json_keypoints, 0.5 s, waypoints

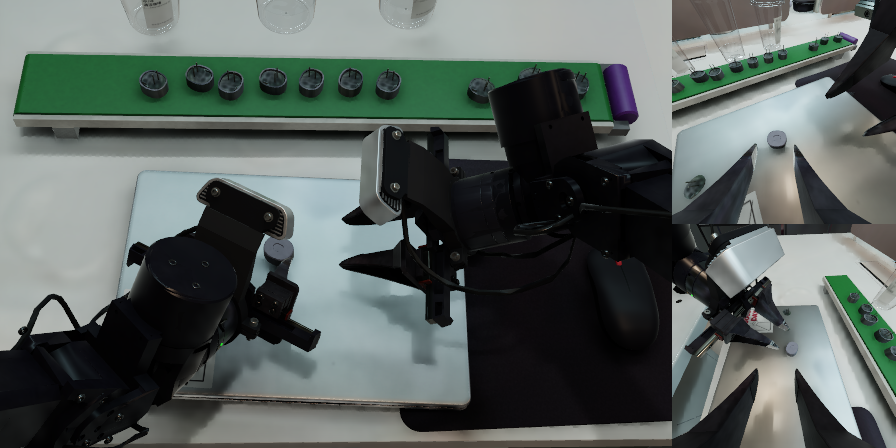R 322 -59 108, 6 83 -55, 100 -9 -1, 43. L 326 21 70, 74 -41 -54, -48 -88 1, 42. Camera -2 -4 724, 48 -5 -87, -2 -100 5
{"right": {"points": [314.7, -158.8, 174.0, 291.1, -56.0, 108.7, 353.8, -61.4, 107.8]}, "left": {"points": [237.9, 70.3, 134.1, 311.5, -6.1, 70.0, 341.3, 48.1, 69.4]}}

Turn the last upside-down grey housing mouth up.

{"right": {"points": [315.0, -158.8, 174.1, 291.0, -56.1, 108.7, 353.8, -61.3, 107.8]}, "left": {"points": [257.6, 59.0, 104.0, 331.1, -17.7, 40.0, 361.2, 37.2, 39.4]}}
